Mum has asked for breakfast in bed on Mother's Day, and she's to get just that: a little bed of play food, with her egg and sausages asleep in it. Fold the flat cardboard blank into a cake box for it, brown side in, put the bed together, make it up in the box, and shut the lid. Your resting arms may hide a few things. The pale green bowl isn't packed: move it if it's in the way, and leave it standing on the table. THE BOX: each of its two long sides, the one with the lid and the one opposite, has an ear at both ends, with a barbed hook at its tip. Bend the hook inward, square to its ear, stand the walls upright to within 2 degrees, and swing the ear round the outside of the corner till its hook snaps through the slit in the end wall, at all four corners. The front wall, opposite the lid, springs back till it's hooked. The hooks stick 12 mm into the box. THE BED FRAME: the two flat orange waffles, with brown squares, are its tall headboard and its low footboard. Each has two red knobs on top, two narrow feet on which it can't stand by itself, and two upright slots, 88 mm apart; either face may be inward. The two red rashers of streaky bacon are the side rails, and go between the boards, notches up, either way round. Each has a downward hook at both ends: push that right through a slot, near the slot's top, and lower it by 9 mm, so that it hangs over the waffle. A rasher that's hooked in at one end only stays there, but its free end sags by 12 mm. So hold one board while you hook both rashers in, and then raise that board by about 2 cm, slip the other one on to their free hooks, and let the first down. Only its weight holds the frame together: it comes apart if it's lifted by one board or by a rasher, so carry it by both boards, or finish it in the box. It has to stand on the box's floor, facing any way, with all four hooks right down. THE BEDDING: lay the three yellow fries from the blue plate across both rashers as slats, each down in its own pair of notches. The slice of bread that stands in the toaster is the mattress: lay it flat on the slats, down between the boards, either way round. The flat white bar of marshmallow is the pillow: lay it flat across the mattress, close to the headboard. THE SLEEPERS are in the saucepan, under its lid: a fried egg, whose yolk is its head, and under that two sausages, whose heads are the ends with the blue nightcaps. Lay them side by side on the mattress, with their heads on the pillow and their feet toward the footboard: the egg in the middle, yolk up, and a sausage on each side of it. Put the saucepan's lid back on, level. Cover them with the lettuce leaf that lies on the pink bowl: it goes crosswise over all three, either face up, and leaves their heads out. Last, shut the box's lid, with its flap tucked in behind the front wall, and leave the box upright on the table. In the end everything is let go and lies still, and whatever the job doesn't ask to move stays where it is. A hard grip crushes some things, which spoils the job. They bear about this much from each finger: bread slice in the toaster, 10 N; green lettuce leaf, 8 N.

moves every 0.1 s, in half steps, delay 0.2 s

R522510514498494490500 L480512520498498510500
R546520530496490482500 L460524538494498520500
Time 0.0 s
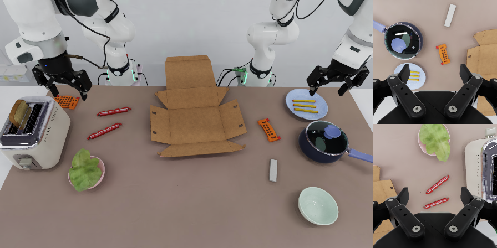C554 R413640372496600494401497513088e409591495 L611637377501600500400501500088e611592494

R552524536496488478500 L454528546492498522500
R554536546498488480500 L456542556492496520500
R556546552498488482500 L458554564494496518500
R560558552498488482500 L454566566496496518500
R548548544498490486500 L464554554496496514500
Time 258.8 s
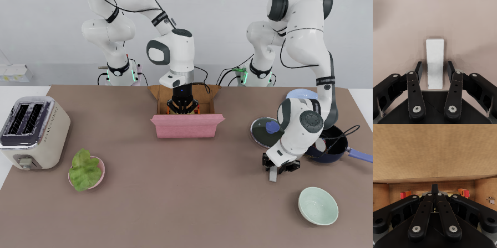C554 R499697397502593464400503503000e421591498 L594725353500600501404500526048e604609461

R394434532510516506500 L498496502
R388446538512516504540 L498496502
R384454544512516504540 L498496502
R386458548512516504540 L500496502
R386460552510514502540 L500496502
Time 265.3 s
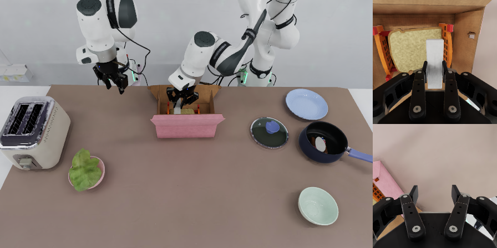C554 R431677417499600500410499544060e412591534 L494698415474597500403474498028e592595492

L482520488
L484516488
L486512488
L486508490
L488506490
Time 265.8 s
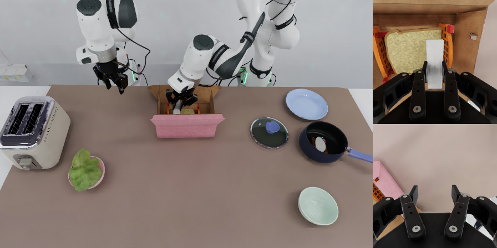C554 R431677417499600500410499544060e412591534 L493701415474596500404474498028e591595491

L490502490
L492500490
L496498490
L498498492
L502500496
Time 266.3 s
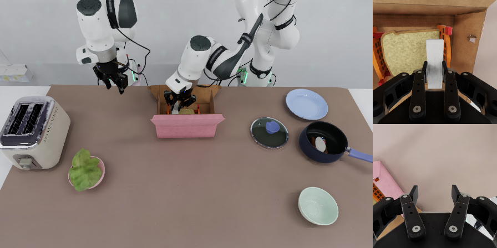C554 R431677417499600500410499544060e412591534 L491702414474597499403474497028e590596490

hold
L504500504
L504498504
L504498504
L504498504
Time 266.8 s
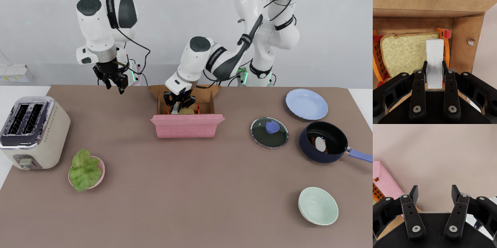C554 R431677417499600500410499544060e412591534 L491702413474597499403474497028e589596489

L504498504
L504498504
L502498502
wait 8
L502518496
L500538492502498498490
L500546492
L498554494
L494544494
L492532494
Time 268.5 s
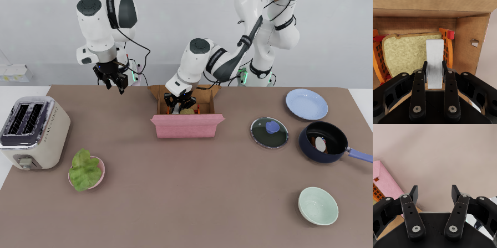C554 R431677417499600500410499544060e411591534 L492704413476597500403476496028e589597488

L490520494
L490514494
L490512492
L490512492
L492514494
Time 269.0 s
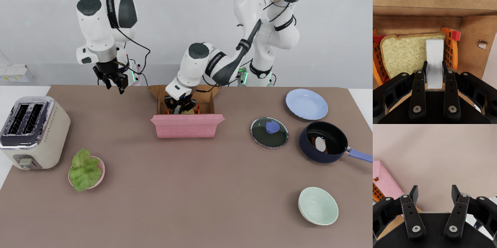C554 R431677417499600500410499544060e411591534 L492707413476597501403476496028e588598486

L496512498
L498508500500498502514
L500504500500498500506
L502498502500500500506
L502498502
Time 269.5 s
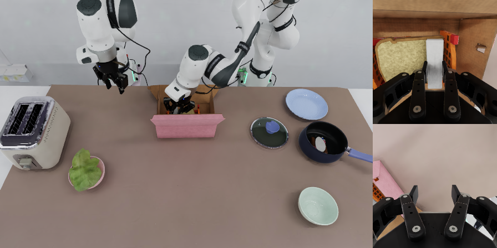C554 R431677417499600500410499544060e411591534 L491709412475597500403475495034e587598485

L502496502
L502496502
L502496502
L502496502
L502496502
L502496502
L502468502
L502440502
L516402498
L528376496500502498500
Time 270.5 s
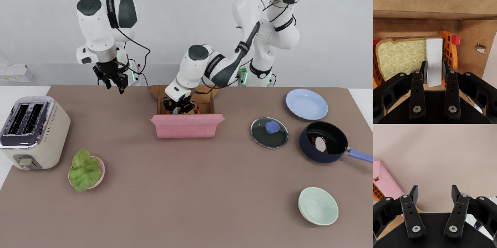C554 R431677417499600500410499544060e411591534 L491708412475597499403475495033e588598486

L556392488502502496500
L578420480502504494500
L590452476504506494500
L566478482504506496500
L568494484506506496500
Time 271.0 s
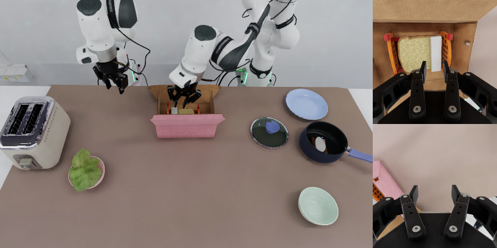C554 R431677417499600500410499544060e411591534 L500689409478597498403477496033e593594493

L574500488506508496500
L588500486506508496500
L572498492504506498500
L574496494504506498500
L578496496504506496500
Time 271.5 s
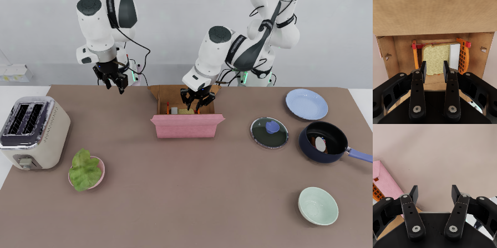C554 R431677417499600500410499544060e411591534 L513688403481598499402481498033e597593495

L588496494506508496500
L572498496504506498500
L576498494504506498500
L580500494504506498500
L590500492504508496500
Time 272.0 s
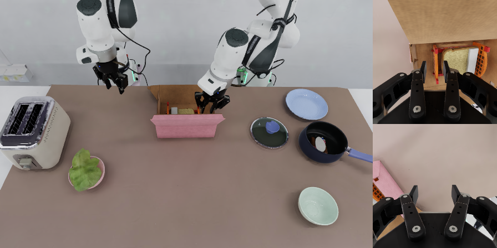C554 R431677417499600500410499544060e411591534 L526688399484599500401484499033e600592497

L572500496504506498500
L574500496504506496527
L578500494504508496527
L590500492504508496526
L574500494502508496513
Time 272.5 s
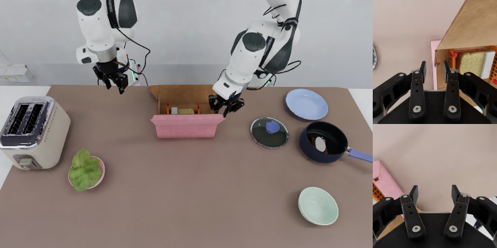C554 R431677417499600500410499544060e411591534 L540688396486599501401486501047e602592498

L578500494502506496500
L580500496502508496500
L592500494504508496500
L572500498504506496500
L576500496502506496500
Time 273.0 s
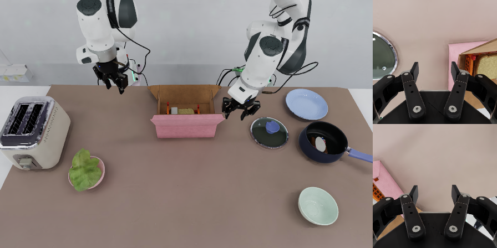C554 R431677417499600500410499544060e411591534 L553689393488599502401488502060e604591499

L578500496502508496500
L590500494502508496500
L572500500504508498500
L576498498504506498500
L578500498502508498500
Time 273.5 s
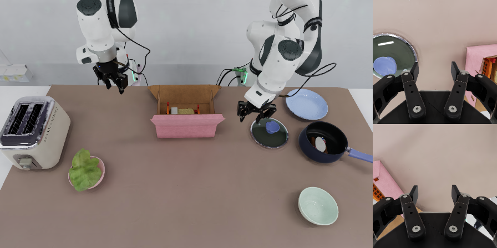C554 R431677417499600500410499544060e411591534 L568689389491600502401491504060e606591499

L588500496502508496500
L570498500502506498500
L572498500502506498500
L578498500502508496500
L590500498502508496500
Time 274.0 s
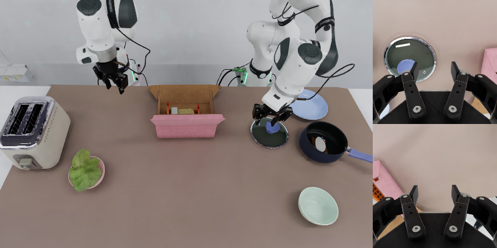C554 R431677417499600500410499544060e411591534 L582690386493600502400492505060e608591499

L570500500504508498500
L572500500504506498500
L576500498504508498500
L586500494502508496500
L568500494502508498500
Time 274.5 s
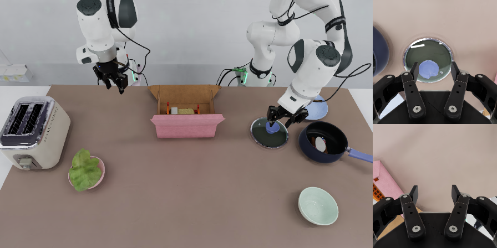C554 R431677417499600500410499544060e411591534 L597690385495600502400495507060e610591498

L570500492502506498500
L576502490502508498500
L588502486502508498500
L568502486502506498500
L572504482502506498500
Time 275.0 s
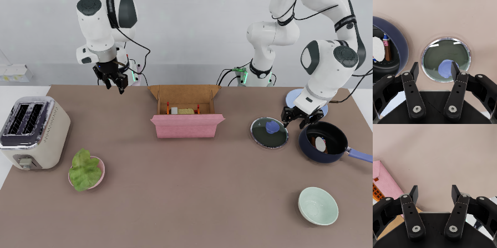C554 R431677417499600500410499544060e411591534 L612690384497600502400497509060e611591498

L576506478502508496500
L588508474502508496500
L570508474502508498500
L574514472502508498500
L578516472502508496500
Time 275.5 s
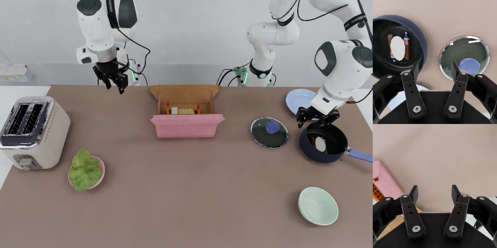C554 R431677417499600500410499544060e411591534 L626690383499600502401499510060e613591497

L586518470502508496500
L572516472502506496500
L564522472502506496500
L552524474502508496500
L546526474500508498500
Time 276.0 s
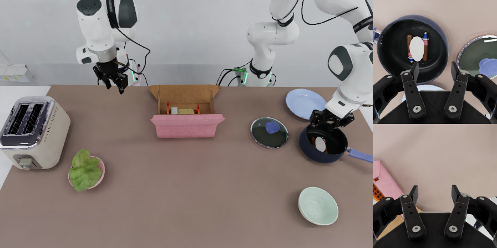C554 R431677417499600500410499544060e411591534 L638692382501600502401500512060e615592494

L542524476500508498500
L538522478500506498500
L532518480502506498500
L530516480502506498500
L528514480502506500500
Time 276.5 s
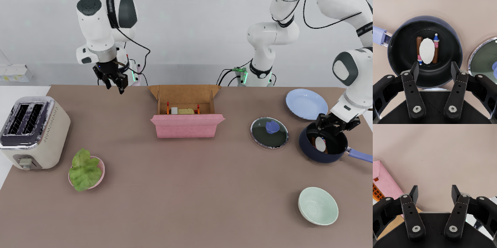C554 R431677417499600500410499544060e411591534 L645696381502600502401502513060e616593490

L528514480500506500500
L530514480500506500500
L524512480
L518510480
L512508480
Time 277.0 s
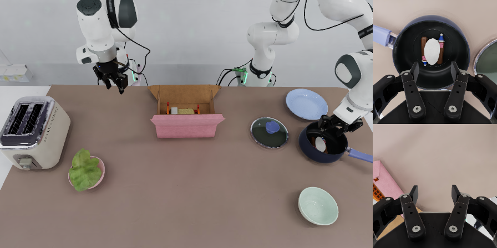C554 R431677417499600500410499544060e411591534 L648698381503600503401502514060e616594489

L510506482
L510506482
L508506482
L508506484
L504506488
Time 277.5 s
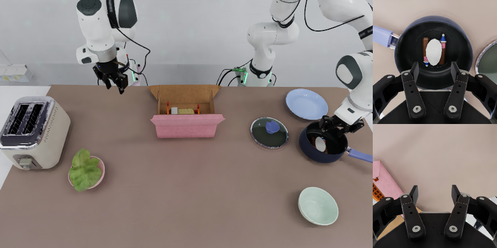C554 R431677417499600500410499544060e411591534 L649698380503600503401503515060e617594488

L502504492
hold
L496498500
L494496504
L492496504
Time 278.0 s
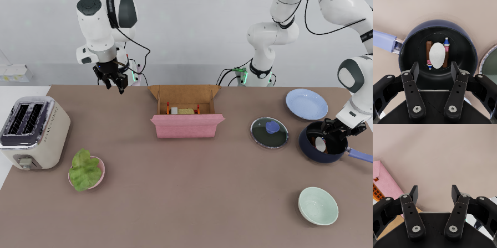C554 R431677417499600500410499544060e411591534 L651699378504600503401503517060e617595485

L494496504
L494496504
L496496506
L496496506
L496496506
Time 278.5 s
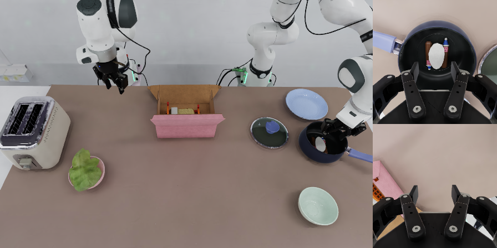C554 R431677417499600500410499544060e411591534 L650699378503600503401502516060e617595485

L496496506
L498498506
L498498506
L496500506
L496502506
L498502506
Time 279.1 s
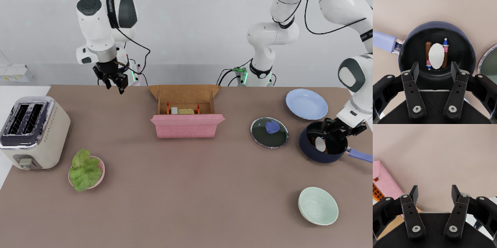C554 R431677417499600500410499544060e411591534 L650698378503600502401502516060e617595486

L498504506
L500502504
hold
hold
hold
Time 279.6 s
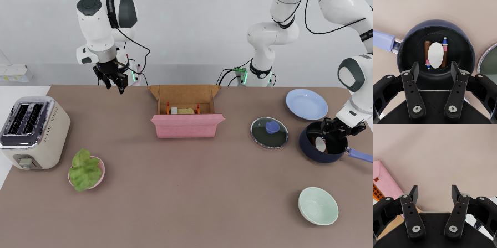C554 R431677417499600500410499544060e411591534 L650698378502600503401502516060e617595486

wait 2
R508488502508514496500 L500526500
R516476502516526490500 L500552502
R528470504526536486500 L500576500
R540468500532540482500 L502590496
R548474494536542478500 L504598492
R552482492538542478500 L506600488
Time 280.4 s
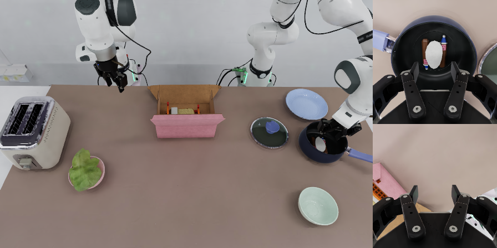C554 R433674419502600507418498557060e411591531 L649705381502600503401501516060e617595485

R556488490538542478500 L506586484
R558490490540542478500 L506570484
R560490492540540478500 L506544482
R560488492540540478500 L506524482
R562488490540540478500 L506512482
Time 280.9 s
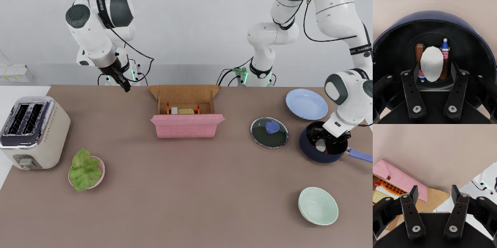C554 R442673420516596524436491577060e411589520 L649719382502600504401501516060e617597480

R562486490540540478500 L506510482
R564486488540540478500 L506510482
R564484488540538480500 L506510484
R564484486542538480500 L506510488
R562482484542538478500 L504506490
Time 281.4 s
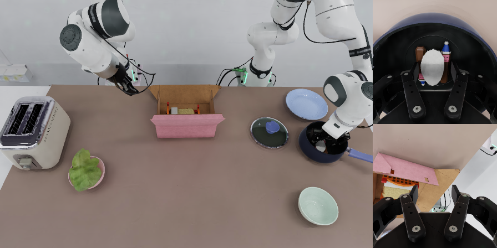C554 R452673419532587538457477588060e411589509 L649720380502600503401502516060e617598479

R562480482542538478500 L504502492500500498460
R560480480542536478500 L502498492500500498460
R560478480542536478500 L502468494500500498460
R562476478544536478500 L500444502502500500460
R562474476544536480500 L500418506504500500460
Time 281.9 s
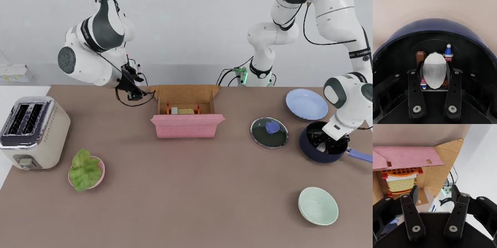C554 R463673418548574547477459588060e411590499 L650720378503600502401502516042e617598479

R560474474544534480500 L500396512504500500460
R558472472544534478500 L500384516504500500460
R558470470544534478500 L500382520
R554470468540532478500 L478394528500498510490
R550470468538530480500 L458406532498494520490
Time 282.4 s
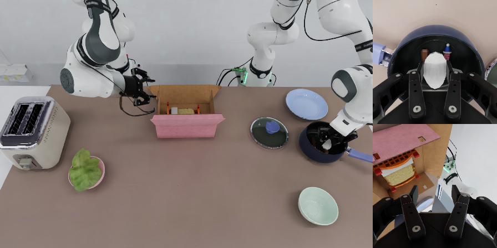C554 R474672416564557551494438578060e411592492 L650705376501600502401501516042e617596482

R540470472532524482500 L452426532496494524490
R538470474530522482500 L438442534498494528490
R538470474530522482500 L424452536498494530490
R538470474530522482500 L414458538498494532490
R538474476530522482500 L406462540498494534490
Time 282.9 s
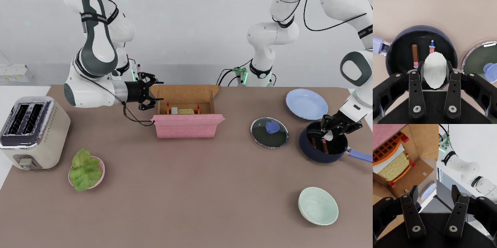C554 R481671413575544549503423564060e410593487 L641693377486599498402487513042e617594489

R540474476528522482500 L402466546498496534490
R542476478528522482500 L400470550500496534490
R534478482522518484500 L424476548500498524490
R534480480522518484500 L422478548500498524490
R536480478522520484500 L412476546500496526490
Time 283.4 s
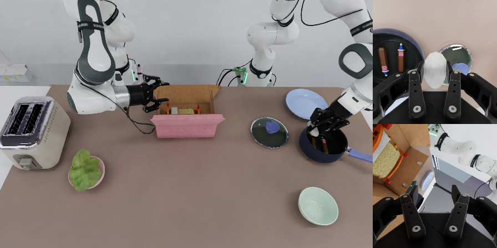C554 R487669410583532546506413549060e410594484 L625688379466594494406467510042e616592493

R540480476524522484500 L400474548500496532490
R534484478520518486500 L418478546500498524490
R536484476520518486500 L418478548500498524490
R538482474522520486500 L412476548500498528490
R542482472526522486500 L400474550500498532490
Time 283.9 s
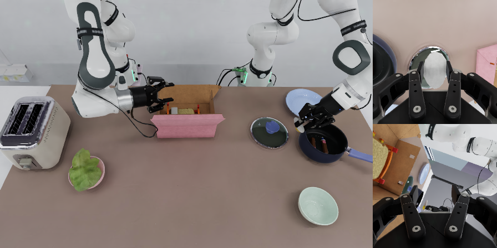C554 R491668409587524543507407537060e410595483 L612685380453588492412453508042e615592497

R536484476520518486500 L418478548502500524490
R536484478520520486500 L418478548502500524490
R538484476522520486500 L410474548502498528490
R542482476526522486500 L400472550500498532490
R534484478520518488500 L420476548500500524490
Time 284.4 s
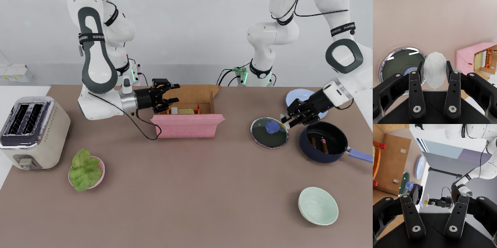C554 R497667407592515537507403523060e411595481 L597682382439578490421439507042e614591500

R536484480520520486500 L418476550500500524490
R538484478522520486500 L414472550500498526490
R544484480526522486500 L402470550500498530490
R536486482520518488500 L422476550502498524490
R522486482512514490500 L420476550502498524490
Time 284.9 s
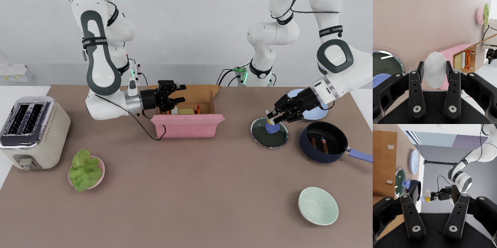C554 R503667406595507530505400507060e412595481 L582678385426566488433426506042e613590503

R510486482506510490500 L416472548502498526490
R504484480502510492500 L406470550500498530490
R504484478502510492500 L422476548500500524490
R504484480502510492500 L422476550500500524490
R502488486500506492500 L418472550500498526490
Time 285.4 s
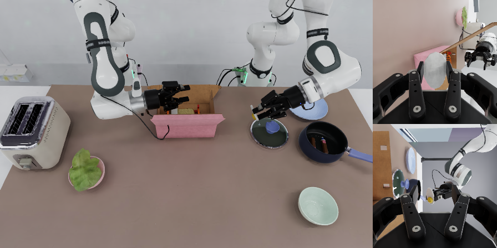C554 R507666406596503527503400500060e413595482 L565674388415551486448415505042e612590505

R500492492500504494500 L408468550500496530490
R498496494 L426474550502498522490
R498498496 L426474550502498522490
L422470548502496524490
L412468550500496528490
